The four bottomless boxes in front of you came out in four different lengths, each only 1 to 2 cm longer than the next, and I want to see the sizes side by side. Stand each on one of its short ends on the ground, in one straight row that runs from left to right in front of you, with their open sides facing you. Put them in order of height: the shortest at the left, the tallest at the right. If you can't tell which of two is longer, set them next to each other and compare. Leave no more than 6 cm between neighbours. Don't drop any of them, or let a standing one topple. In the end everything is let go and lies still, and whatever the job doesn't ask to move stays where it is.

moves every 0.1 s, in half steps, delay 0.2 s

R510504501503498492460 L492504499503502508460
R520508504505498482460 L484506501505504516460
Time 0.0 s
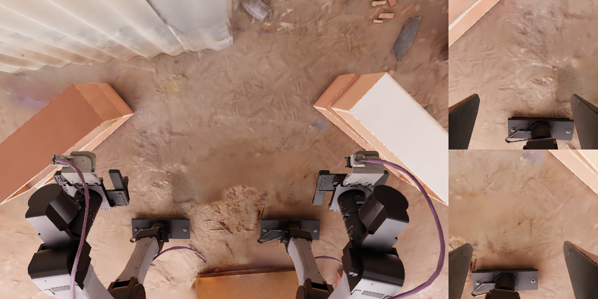C602 R560672195501587550600497503087 L422674195498588548600501503087

R534514503508496471460 L472506500512508529460
R545512496511496461468 L464498497517510540467
R549510492512494453483 L461494491518512548480
R553510490510492449500 L457496490516512551500
R555510490508494447510 L450498492514512553508
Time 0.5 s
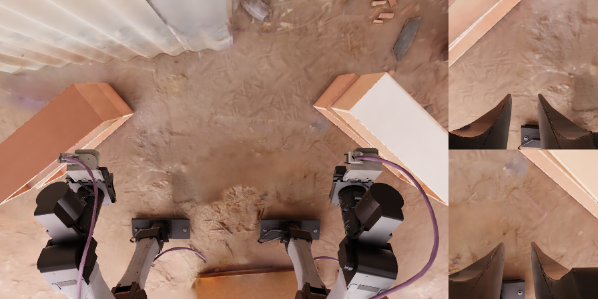C602 R565675198511583555599485504022 L418678196488585551599513501021

R557510491506494446507 L448500492512512553507
R557508491506494446510 L448498492512512553509
R557506491506494446507 L451496490512512555506
R553506488505494444510 L453494490510512555509
R551504486505494444506 L455494488508512555506
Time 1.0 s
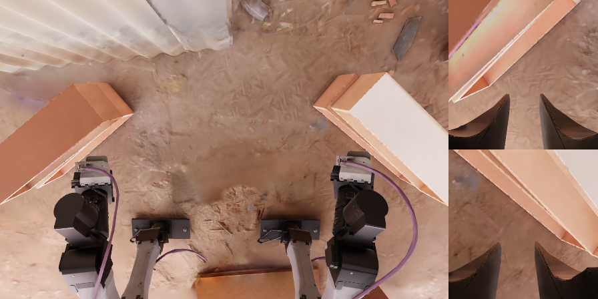C602 R575679199532570564590456505034 L410681196468572562590542497030

R549504486503494444509 L455492490508510555508
R547502486501494444506 L457492488507510557505
R545500484499496444507 L459490489505510557507
R543500483498496446500 L461490487503510556505
R540500483496498446500 L463490487501510556507
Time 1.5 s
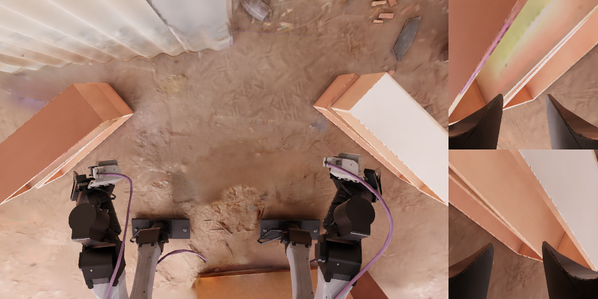C602 R584681200550549572568426503048 L400682196451550571569572497043

R538500483496498446500 L465492485501510556505
R536500483494500445500 L465490485499508556500
R532500481492500445500 L465490485500506554500
R532498479490500447500 L467490487498506554500
R528500480490500451500 L473490488496506550500
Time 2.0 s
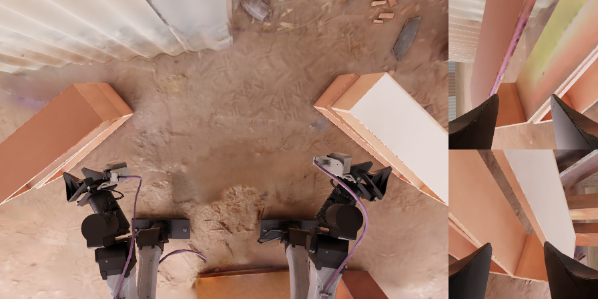C602 R590681201559525576540408499050 L394682196443527578541591499050

R522500482489502459500 L481492490495506540500
R517500485489502463500 L486490495497506538500
R517498485493500463500 L488486497499508538500
R515498487494502469500 L490490497497508532500
R511504489490500473500 L492490497498508528500
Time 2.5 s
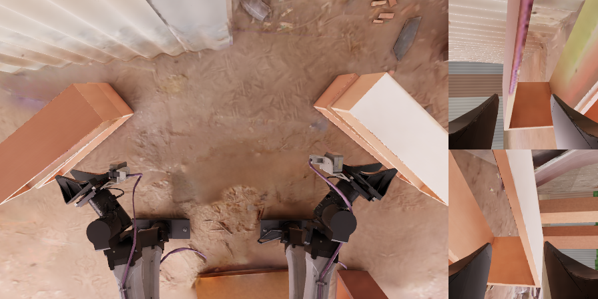C602 R594680200563510577517401499050 L390682195439512578518598499050

R509502493492498473500 L496486500500508526500
R506504495493498481500 L500486502500508520500
R502508498493498489500 L502490502499506512500
R500508500495498494500 L504488502501504508500
R502506498 L502488502504504504500
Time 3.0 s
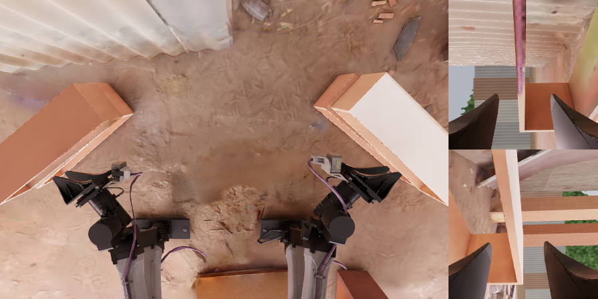C602 R596679199564501577501400500050 L388682194439504579503600498050

R502510498 L502490502
R502508498 L502490500
R500506500 L502492500
L502494500
L500494500
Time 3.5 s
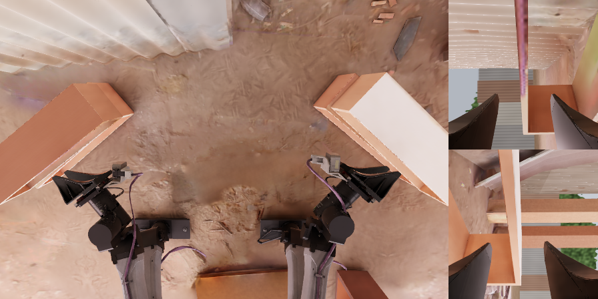C602 R596680199564501577499400502050 L388681194441503580501600498050

hold
hold
hold
hold
hold
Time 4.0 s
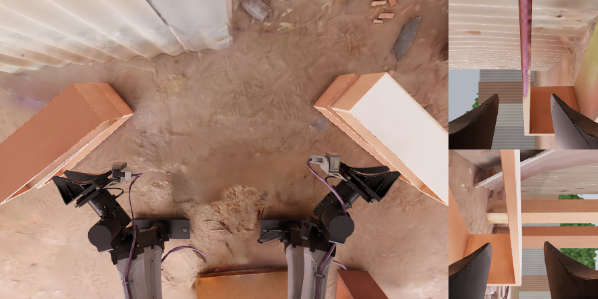C602 R596680199564501577499400502050 L388680194441502581501600498050

R507504511 L487504511
R514508523 L476510522
R531510543 L462514543
R542500556 L457514561
R547484564 L456500571
R547466568508496499500 L456478573504502502500
R539464561510496497500 L463472563506502502500
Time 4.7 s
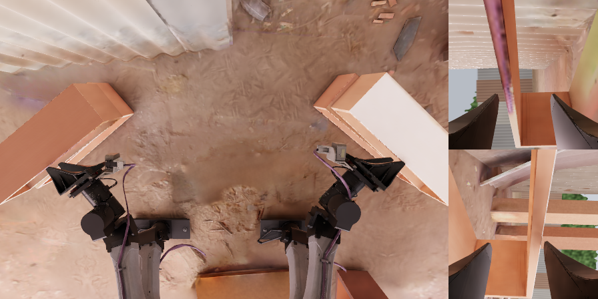C602 R602686204565505576500400506050 L381685200440504580502600497050

R532468553508496497500 L468480554
R521470540506496498500 L477480540
R515468531506496498500 L481478533
R510466523508498497500 L488478523
R507470519508498499500 L493478517
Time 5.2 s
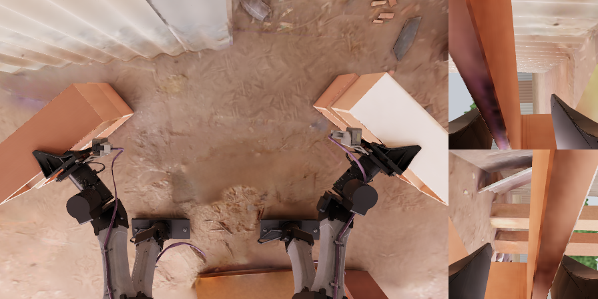C602 R610685214565504576500400505050 L374685210440503580502600497050

R505472514506498498460 L495478514504502502460
R503470510506498498460 L495478514506502502460
R503478508504500498467 L495482512504500502469
R502500506500500502489 L495504510498500498490
R502500506500500502490 L497504510498500498492
